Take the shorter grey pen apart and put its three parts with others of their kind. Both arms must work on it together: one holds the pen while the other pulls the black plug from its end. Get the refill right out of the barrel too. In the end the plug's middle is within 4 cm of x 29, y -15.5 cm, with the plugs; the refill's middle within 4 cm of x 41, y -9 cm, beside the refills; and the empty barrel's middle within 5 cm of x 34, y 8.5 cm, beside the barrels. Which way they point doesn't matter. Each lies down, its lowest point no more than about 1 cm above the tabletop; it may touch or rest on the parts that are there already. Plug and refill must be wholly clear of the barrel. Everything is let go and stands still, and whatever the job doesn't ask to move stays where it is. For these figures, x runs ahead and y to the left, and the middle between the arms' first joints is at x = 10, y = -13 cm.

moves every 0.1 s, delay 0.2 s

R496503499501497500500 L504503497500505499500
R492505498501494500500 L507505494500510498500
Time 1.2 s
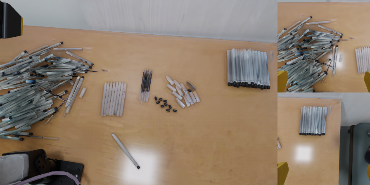C566 R598560291507587549599500486094 L424563316505588547599502486094

R482509495503487499490 L516510487500522498500
R473509492506481499490 L523511481502532498500
R459515488509472500484 L532515475503543498491
R450519487510466501489 L537517471504551498491
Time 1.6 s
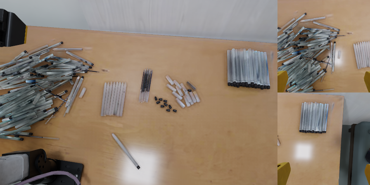C566 R596564290504588548600500490087 L426567313511590543597500475094

R442525485509461502484 L541520469504556498492
R439527485509459503488 L543521468504558497500
R438529484509460504484 L545522467505560496494
R438529483510461504489 L545523467505560496495
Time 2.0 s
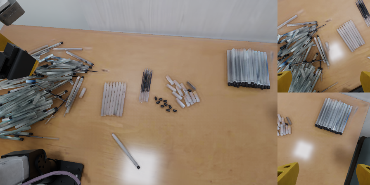C566 R582573285488584553598501521065 L435575304530590531576497435083

R439530482509463505486 L544524466506559495493
R440530481508465506491 L543525465505558495495
R442532481506468506488 L542528463504557494494
R443533480505471506492 L542530463503557494495
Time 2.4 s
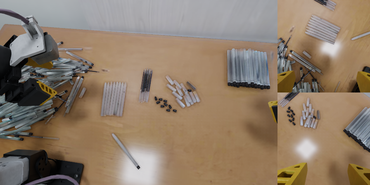C566 R564586280465579550582500557046 L448585293544590508527495404075

R446532480503476506491 L542536464503556494493
R450532480502480505494 L543539464502555494495
R458529482500486505495 L541543463501549494495
R466528484499492503500 L538545463500544495500
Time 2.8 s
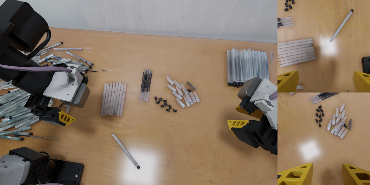C566 R546598274447575541560499580032 L461597281542589481467496406066

R474522488499496502500 L530541468499532496500
R479519490 L524536474498522497500
R486514494 L516525482497512497500
R491511496 L511518486497507497500
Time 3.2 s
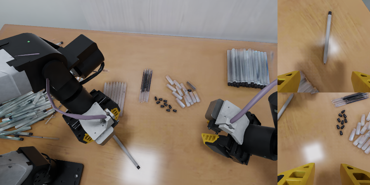C566 R534607269440572534549499587029 L472612270531589466429498430062

R496506499 L507508491497503497500
R498502500 L505502492497502498500
L505500494497501498500
R497499499 L505499495497501498500
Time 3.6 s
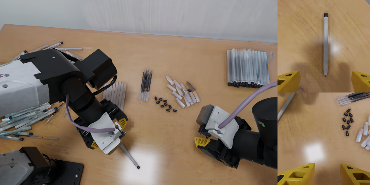C566 R531611268441573534550500587029 L475619268529588463424498435062

R497499499 L504499496497501497500
R497499499 L504499496497501497500
R498499499 L504499496498501498500
L503500497
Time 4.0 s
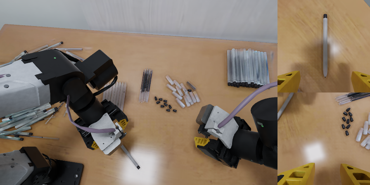C566 R531611268441573534551500586029 L475619267529588462424498435062

L501500498
hold
hold
hold
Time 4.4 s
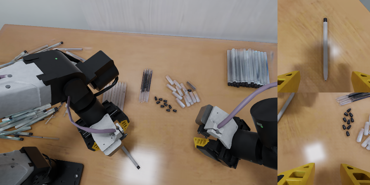C566 R531611268441573534550501586029 L476618266530587461423498436062

hold
L500506499500500500491
L500513497500500500491
L500523495500500500483
L501530493499500501487
L501531493499499502488
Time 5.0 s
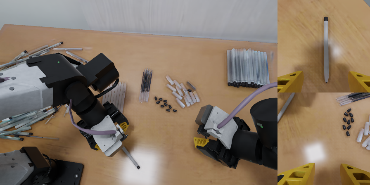C566 R531611268441573534550501586029 L476621266531587462423500436050

L501529494498498502494
L501523497498498502494
L501518498498497503500
L501512498498498502500
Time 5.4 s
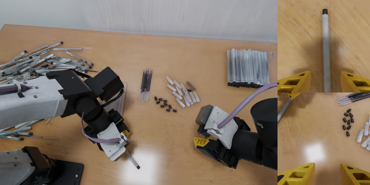C566 R530611268441573534550501586029 L477632265531587462422501438035

L501508499499498502500
L500505499
L501502500
hold
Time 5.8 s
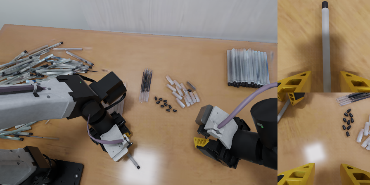C566 R530611268441573534550501586029 L478636264531587461422499437033

hold
R494502499 L500501500499498501468
R488504497 L500501500499498501468
R475511494 L499501500500498501491
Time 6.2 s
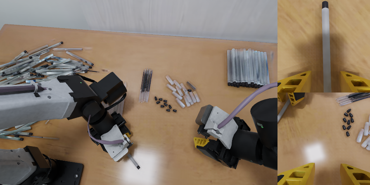C566 R530611268440572534550500587029 L478636264531587461422499437021

R465517492498502499500 L499501500500498501493
R457523491497504498500 L498495501500498501493
R454527492496507497500 L497489502500498501493
R454527496497508496500 L492481513501490500493
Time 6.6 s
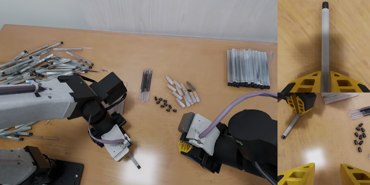C566 R518612265436569532544499590029 L478636264531587461423499436008

R454523501498509497500 L488472525503482499493
R458512509500509499500 L486476534504476498493
R459503513501508502500 L485483536504475498493
R470499514502506502500 L487491528503479499493
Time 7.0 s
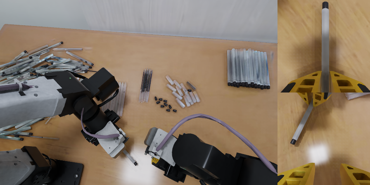C566 R502623260440574529544501590029 L474632266534586463431496428008

R478498513502504501500 L489494519502485500493
R486495511502503501500 L492497510501491500493
R488493509502503502500 L495497506501495500493
R490492507501502502500 L497497504
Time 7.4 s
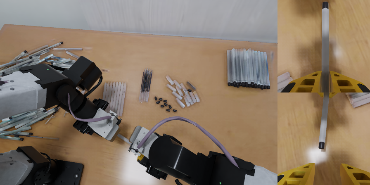C566 R495626262441574532548500588029 L470630274542587472448498415008

R491492507501502502500 L498496504
R491492507 L498496504
R492492506 L498496504
R494494505 L499497503
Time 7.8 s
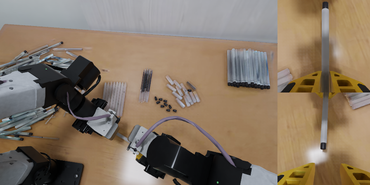C566 R494626262441574533549500587029 L470630274542587473449497414008

R497497503 L499499502
hold
hold
hold
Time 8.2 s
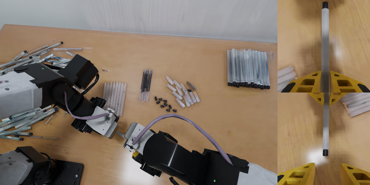C566 R492624263440572534550500587029 L470629275543587474450499413008

R498504501
R495507501
R492510502500500500493
R489509503501500501493
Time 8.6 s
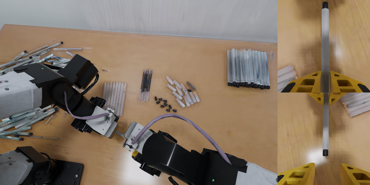C566 R492625264441573534550500587029 L469629275543587475451499413008

R490507503501500501494
R492505502
R495501501
R496498500
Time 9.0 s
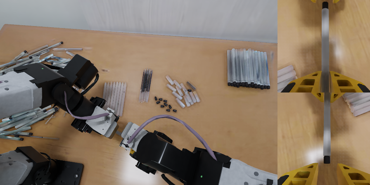C566 R489629265441573534550500586021 L469629275543587475451499413008

R497497500
R497497500
R497498500
R498498500
R498499499
hold
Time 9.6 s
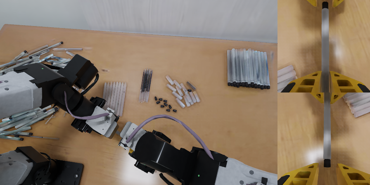C566 R488629265441573535550500586020 L469629275543587475451499413008

hold
R500500500500499500480
R501500500500500500480
R500500500499499500493
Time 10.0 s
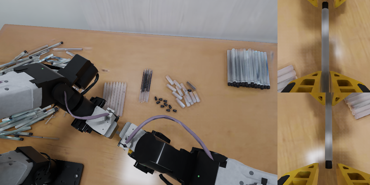C566 R488629265441573535550500587014 L469629275543587475451499413008

R500500499499499500493
R502500498499499500493
R504500498
R508500496
R513500493
R516500491
R518501490
R516503491 L498501501
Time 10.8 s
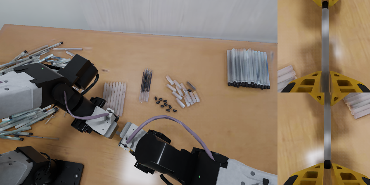C566 R489628265440572535550500586007 L470629275543586474450499413008

R514505492 L497502502501500503493
R511505493 L498502502
R508502495
R507500495
